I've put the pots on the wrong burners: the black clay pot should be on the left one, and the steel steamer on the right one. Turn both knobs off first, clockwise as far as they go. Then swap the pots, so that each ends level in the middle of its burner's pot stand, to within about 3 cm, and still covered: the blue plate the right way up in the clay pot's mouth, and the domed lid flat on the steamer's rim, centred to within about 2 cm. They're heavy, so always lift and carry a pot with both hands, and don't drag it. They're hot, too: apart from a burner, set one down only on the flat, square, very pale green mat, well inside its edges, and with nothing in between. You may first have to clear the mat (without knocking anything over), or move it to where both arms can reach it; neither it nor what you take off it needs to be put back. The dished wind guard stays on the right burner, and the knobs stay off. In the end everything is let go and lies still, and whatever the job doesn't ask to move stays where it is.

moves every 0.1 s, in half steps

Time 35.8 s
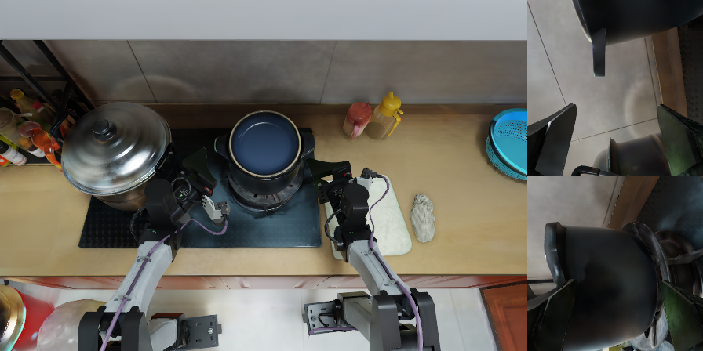C564 R536691353481522596528595484086 L460680351553522582476596490085

R511376527544510504500 L505462520516498503500
R509390520540508504500 L503464520514498503500
R507396520538506504500 L503464520514498501500
R507396518536506504500 L505466518514500501500
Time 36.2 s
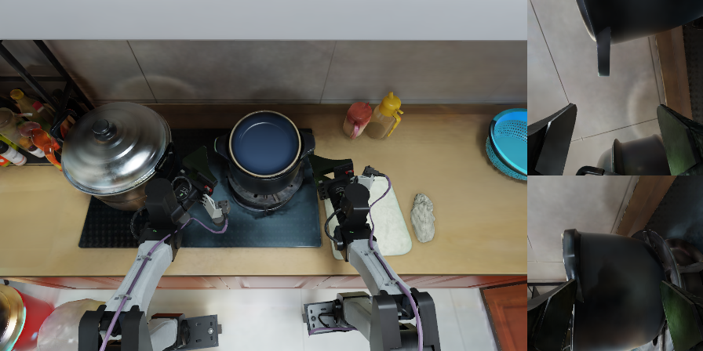C564 R537687355483517597527596488086 L461678352553520583475597492085

R507406516532504503500 L503472516512500501500
R506428508526502501500 L502484508506500500500
R502452500518502501500 L500492504
R502472498512502501500
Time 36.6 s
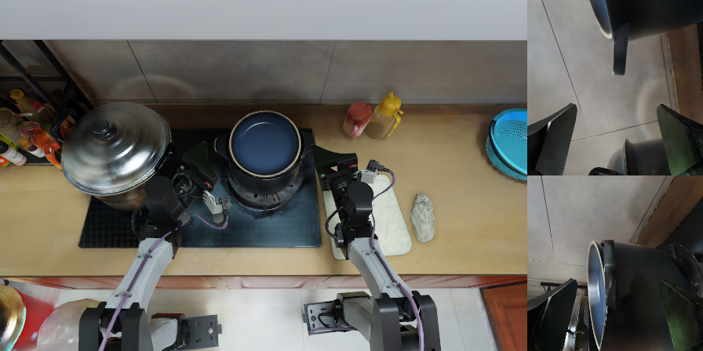C564 R537678356484506599526597499086 L461675354553517583475597496085

R502486498
hold
R498506498
R498508498
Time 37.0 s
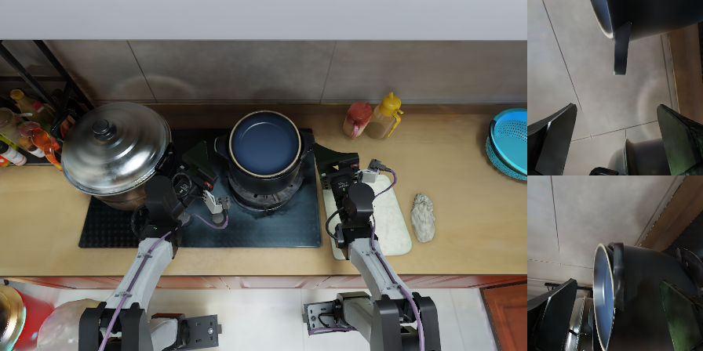C564 R538676357485503599526597501086 L461675354553517583475597497085

R500508498
R500508498
R500508498
R500508498
R498508498
R500506500
R500506500
R500506498
R500506500
R498506500
R500506498
R491506512498502500500 L511508513500502500500
R485506523496504500500 L523510525500504500500
R480506537496506500500 L534514538500506500500
R482502551498508500500 L536506542504506500500
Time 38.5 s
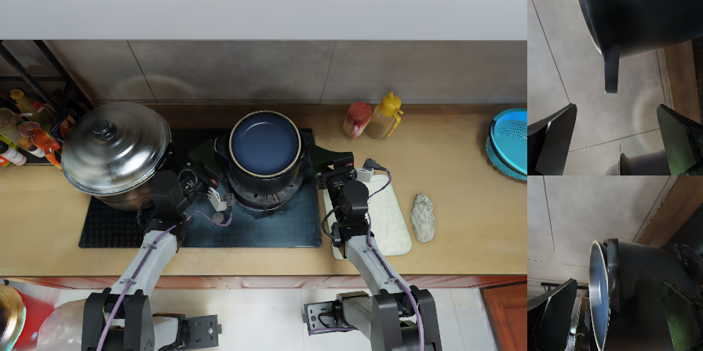C564 R534679358484506599526597498086 L465678358555520581475597494085

R487492555502510500500 L536498544506504500500
R489486556504510500500 L534494544508502500500
R492482548506508500500 L528492537508500500500
R494480544508506500500 L523492531508498500500
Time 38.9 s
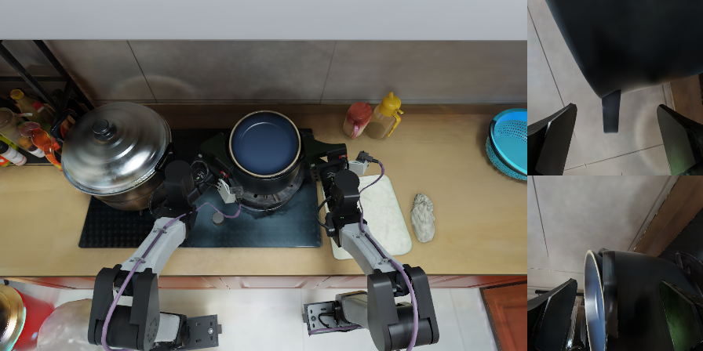C564 R532680365487507599527596496086 L471680364558520579474596494085

R499482532506504500500 L509490520508496500500
R499484522506504500500 L501488512508496498500
R499484516506504502500 L496488506508496498500
R499486516 L496488506506498498500
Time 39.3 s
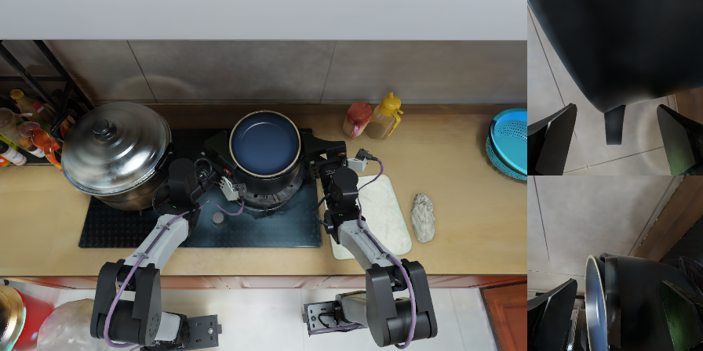C564 R532679366488506599527596497086 L473680365557519580474596496085

R499486516 L496492504506498498500
R499490514 L498492504
R497490512 L498494504
R498492508
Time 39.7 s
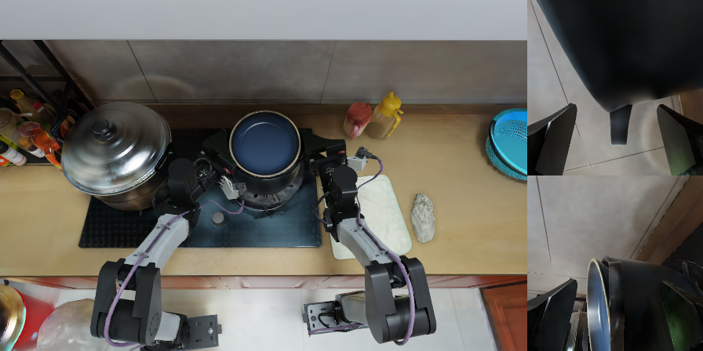C564 R532678368489505599526596498086 L472678366557517580474596498085

R500494504
hold
L498504498
L498506498
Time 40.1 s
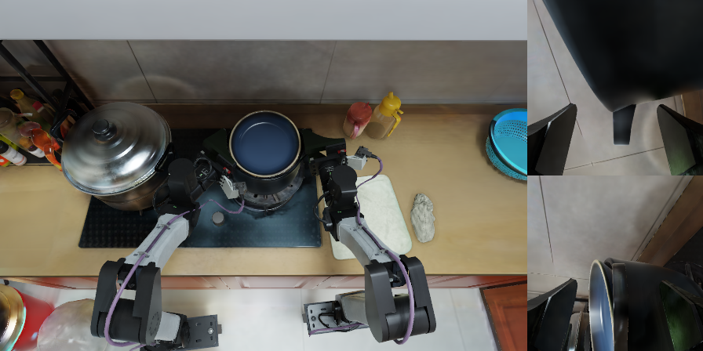C564 R532678368489504599526597499086 L472678366557516581474597499085

L498506498
L498506498
L498506498
L500506498
L500506498
L500506498
L500506498
L500506498
L500506498
L500506498
L500506498
L500506498
L500506498
L500504500
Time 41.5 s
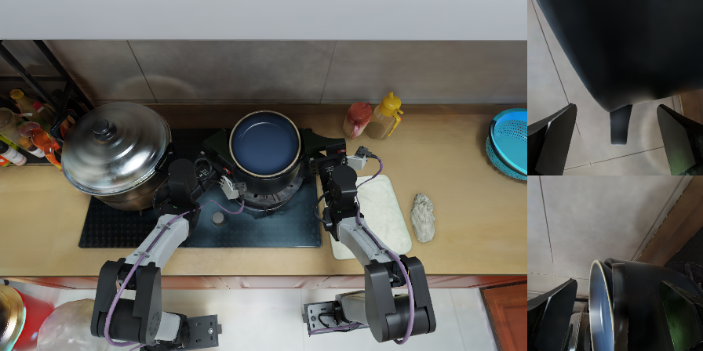C564 R532678368489504599526597499086 L472679366557517581474597498085

hold
hold
hold
R500500500500498498460 L500500500500500500460
R500500500500498498460 L500500500500500500460
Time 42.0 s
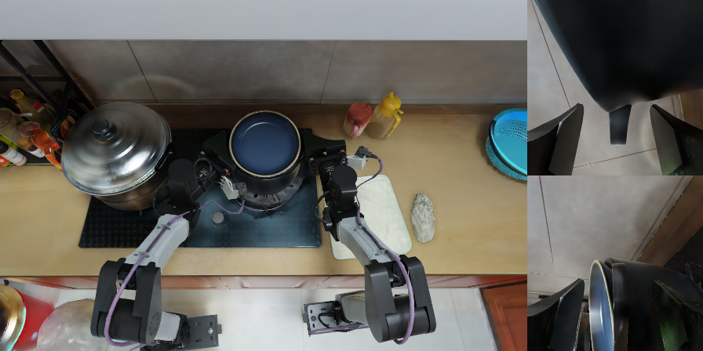C564 R532678368489504599526597499059 L472679366557517581474597498058

R498500500500498500460 L500500500500500500460
R496500500500498500460 L500500500500500500460
R496500500500498500460 L500500500500500500460
R498500500500498500480 L500500500500500500480
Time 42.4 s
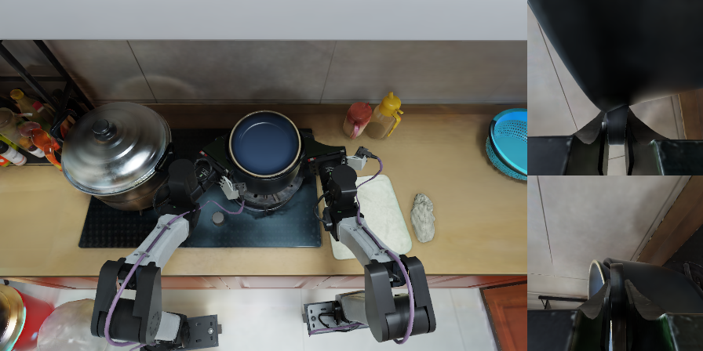C564 R532678368489505599525597498013 L472679366556517581474597498012

R498496500500500498489 L502498500500500500488
R498496500500500498489 L502498500500500500488
R498496500500500498489 L500498500500500500488
R500470500512500501490 L500472502510500498490
R500444500522500503490 L500446504520500497490
R500426500528500503490 L500430504526500497490
R502406498536500504490 L502412504532500495490
R502406498534500504490 L502412504532500495490
R500406498534500504490 L502410504532500495490
R498402498534500504490 L500408504530500495490
R498400498534500504490 L500404504532500495490
R500394498534500504490 L502398504532500495490
R502388498534500504490 L502394504530500495490
R502380498534500504490 L500384504530500495490
R500370498534500506490 L502376504532500495490
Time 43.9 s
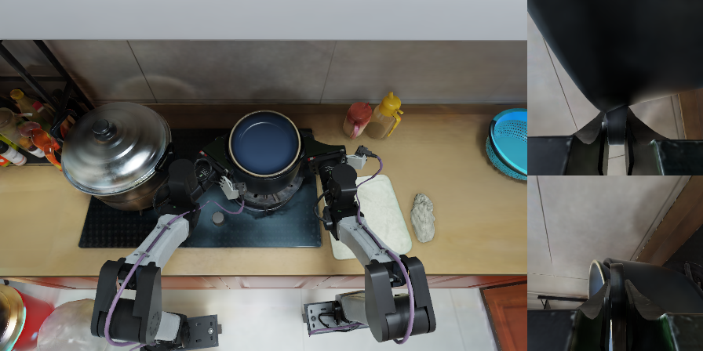C564 R532678369489506599526597498013 L472679366556517581474597497012

R500364496536500506490 L502368504532500495490
R500358494536500506490 L502358504532500497490
R502360490538500508490 L502358502534502498490
R503362488540500508490 L502360500536502498490
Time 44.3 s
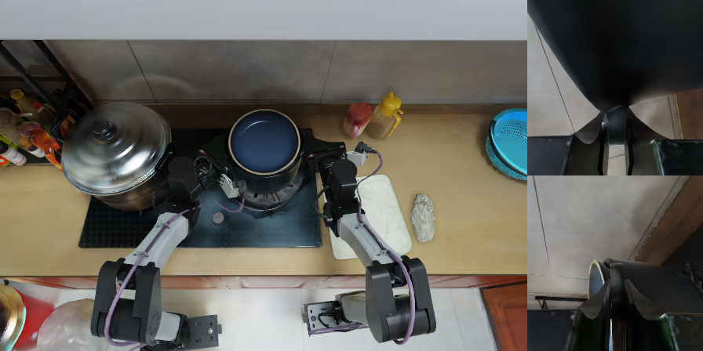C564 R532677370488508599527596495013 L472679367556519581475597495012

R503362486542500508490 L504360500538502498490
R503362486542500508490 L504360498538502498490
R503362486542500508490 L504360498538502498490
R503362486542502508490 L504360498538502498490
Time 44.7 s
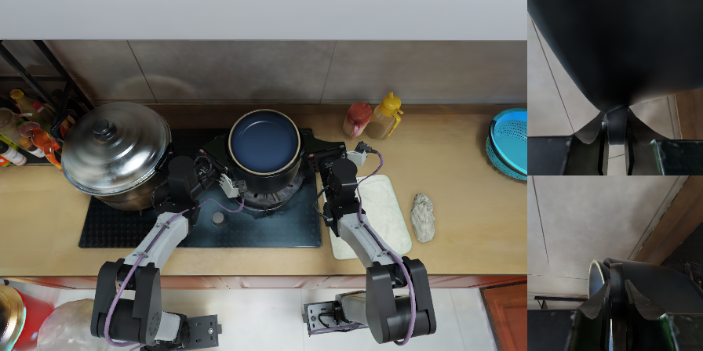C564 R532677369488509599527596494013 L472679367556520581475597494012

R503366488542502508490 L502362498538502498490
R502368490544500508490 L502366500540502498490
R502370494544500508490 L502368502542500498490
R500374496546500508490 L500370504544500498490
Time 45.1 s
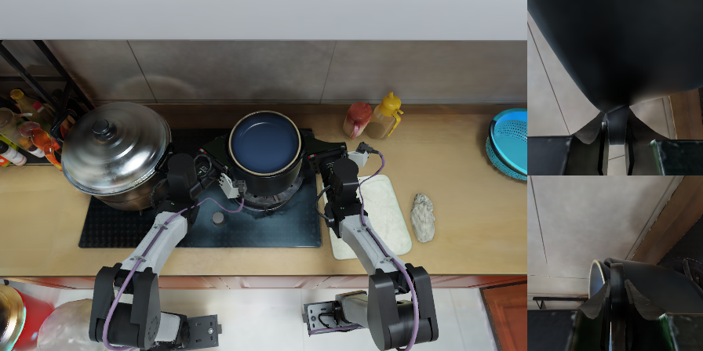C564 R532676368489511599528596492013 L472678366556524579475596489013

R500374498546500508490 L500372506546500498490
R500378498546500508490 L500376506548500498490
R500388500544500508490 L500386506546500498490
R500406500540500508490 L500402506542500498490
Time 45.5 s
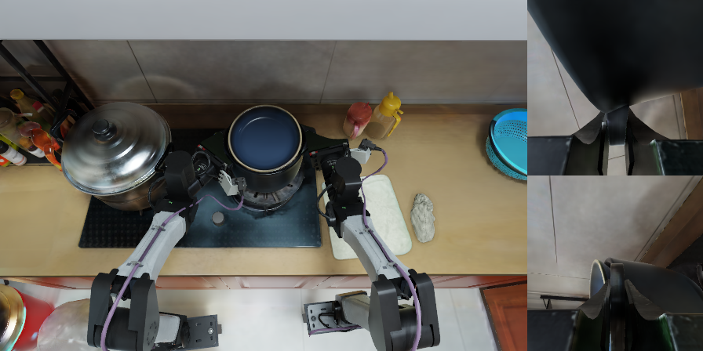C564 R532670368489506599527596498012 L472672366556520580475597494013

R500424500536500508490 L500418506538500498490
R500434500532500507490 L500430504534500498490
R500436500530500507490 L500434504532500497490
R500436500530500507490 L500434504532500497490
R508426496530500507490 L510422500532500497490
R516416493530500507490 L518412497532500495490
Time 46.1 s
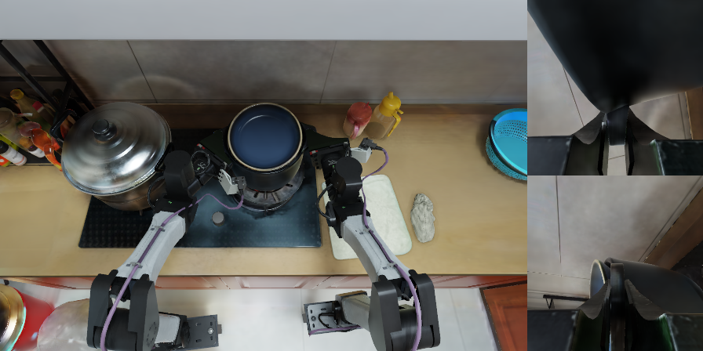C564 R532669368489504599527596499012 L472671366556519581475597495013

R539410482530500505490 L541402488532500495490
R561404471530502503490 L565396479532502493490
R588408456528502501490 L592394466530502491490
R605420447526502497490 L608402459529504487490
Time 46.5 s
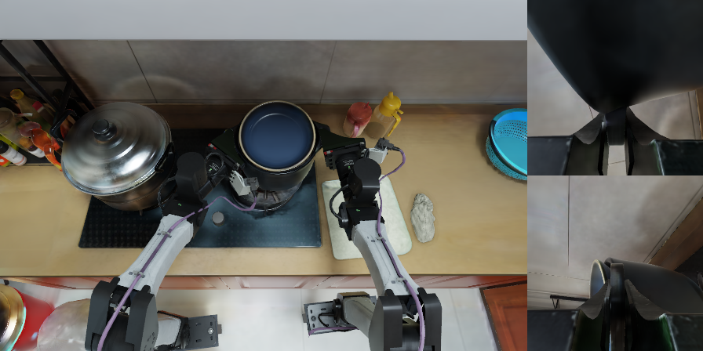C564 R542662365489501599527596502012 L482664363556515581474597500012

R619444441520502495490 L622420451523502487490
R627472438512502495490 L630440448517502485490
R629500438506502494490 L634458448513502487490
R629518438500504496490 L634470450509502486490
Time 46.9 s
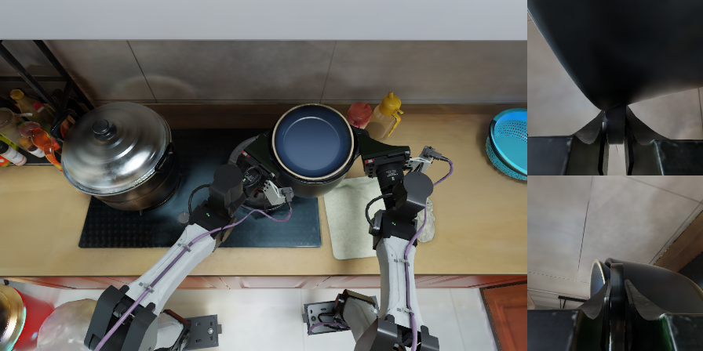C564 R564655355490497599528596505012 L504658353559511580477597504012

R627536440496506498490 L632482458509504486490
R629552440492508500490 L636490468509506488490
R631580444490510502490 L637516478507506486490
R630604448488510503490 L637536482507506486490
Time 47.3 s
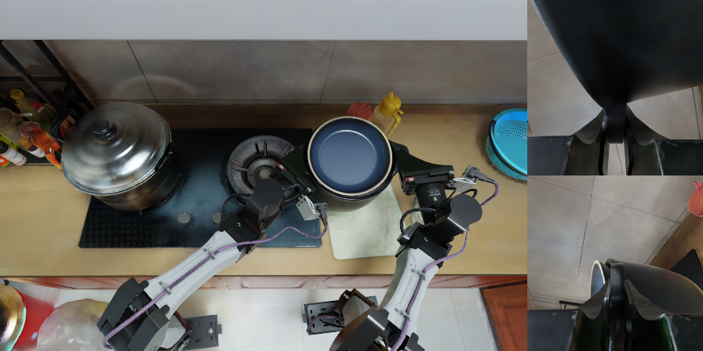C564 R586656343496498600528596503012 L526659344564512576477597504012

R622628455488508507490 L631558484507504486490
R618644459488506509490 L625572486507504486490
R608642461490506510490 L615572487509504486490
R598634460492506510490 L609566487511504486490
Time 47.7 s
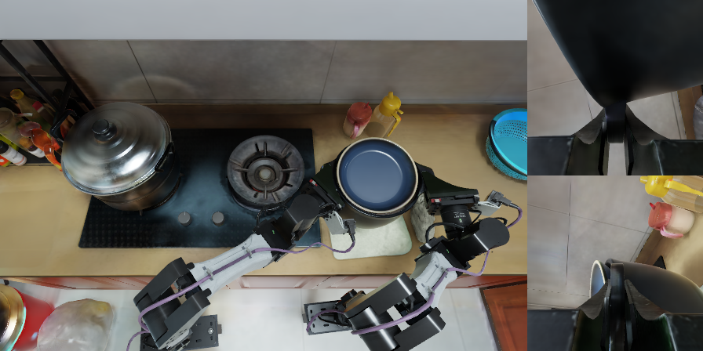C564 R605670336500501600527596499012 L545673340568515572476597502012

R576622467494506510490 L584558492513502485490
R555618474496506510490 L566554495513500485490
R527610485496504510490 L536546502513498485490
R508606490495502512490 L518542507513496487490
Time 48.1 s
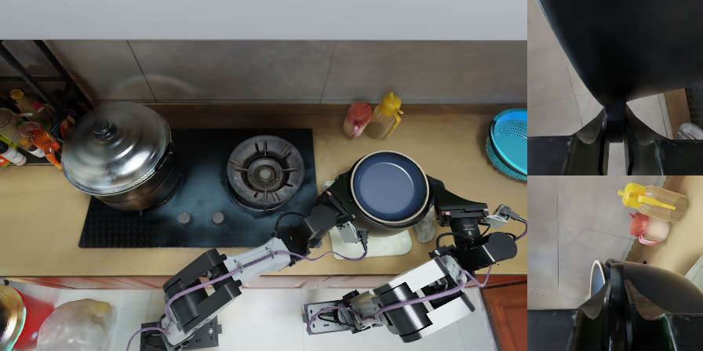C564 R615680333502501600527596498012 L555683338570515570476597502012

R498596492496502510490 L508532506513496487490
R494588492496502510490 L502526506513494485490
R490588492494502510490 L498552504506494492490
R488590491494502510490 L494582502500494502490
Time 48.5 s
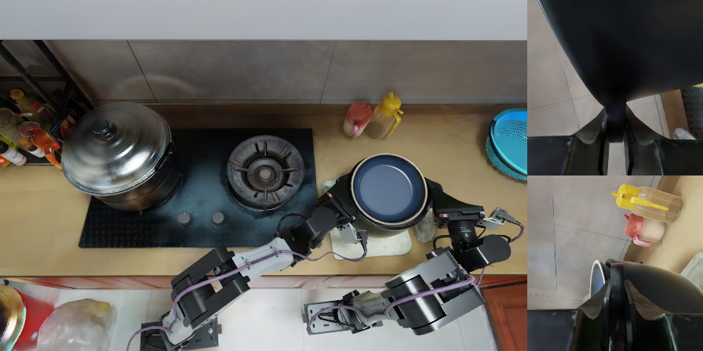C564 R616685333502500600527596499012 L556687338570515570476597503012

R486602489489502516490 L490606500494494510490
R482612489487502519490 L486626497489494518490
R481598487489502518490 L484614495489494516490
R481582487489502516490 L482602495491494514490
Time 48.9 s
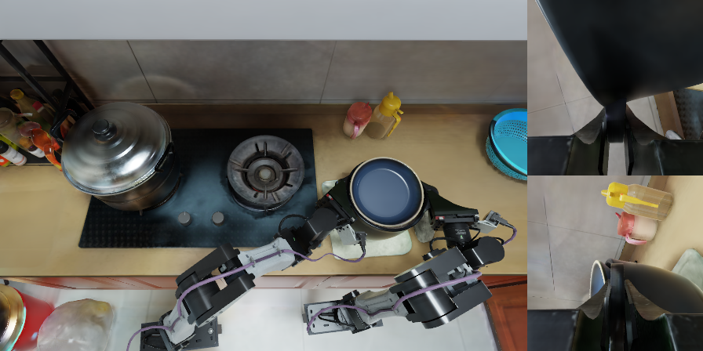C564 R617691333503502600524597498012 L557692339569518570473596501012

R479568487491500516490 L482592495493494512490
R479562487491500514490 L482588495493494512490
R479562487491500514490 L482588495493494512490
R480562489491502514490 L482588495493494512490
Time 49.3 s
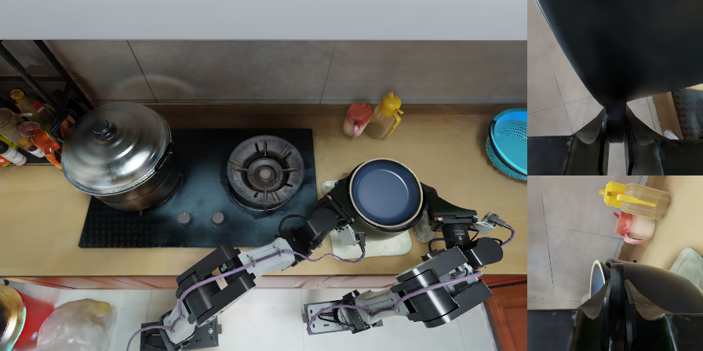C564 R617693333503502600523597497012 L557693338569520570472596501012

R480558489491502514490 L482582495494494510490
R484542493493500512490 L484568495496494508490
R488520495497500512490 L490544498498496506490
R490520498495500514490 L492538498496498506490
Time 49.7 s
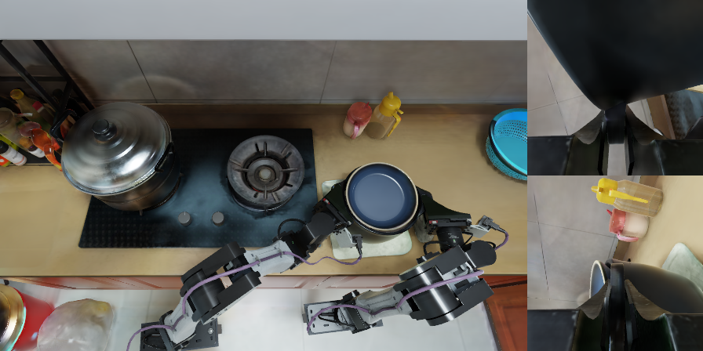C564 R615696332504503600525597496012 L555698338568519571472596501013

R492522498495500514490 L494536498496498508490
R494522498493500516490 L494536498494500508490
R496522498493500516490 L494534498494500510490
R496520498493500516490 L494534498494502510490
